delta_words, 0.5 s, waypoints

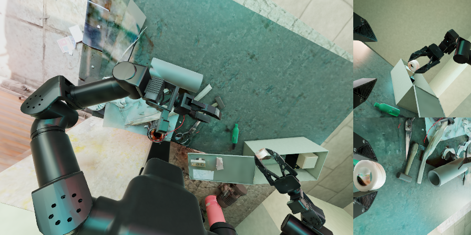R 385 495 -370, -41 75 52, 62 -18 76, 50. L 147 478 -192, 90 9 -43, -33 78 -53, 63. Camera 750, 0 93 -37, 100 0 0

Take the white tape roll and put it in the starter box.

R right 130 down 20 near 66 tipnear 16 ccw 7 tipright 26 close 43 L left 83 down 2 away 62 tipnear 23 ccw 13 tipleft 25 close 10
